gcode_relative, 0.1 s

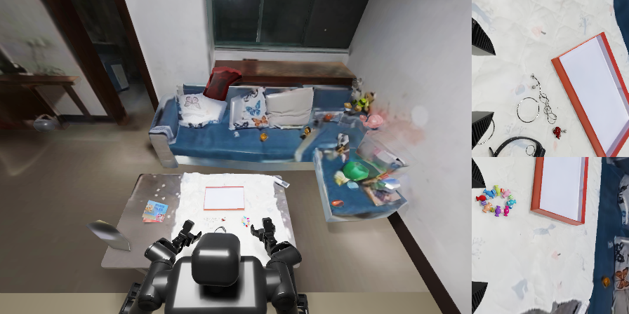R 361 -224 123, 77 14 -62, 17 -99 -1, 94. L 333 181 89, 64 -25 -73, -47 -87 -11, 64. Camera -102 -52 1259, 67 -2 -74, -1 -100 2

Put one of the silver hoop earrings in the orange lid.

T2 G91 G1 X-2.2 Y-4.7 Z-2.9 A2.1 B3.6 C-1.6 S64.2
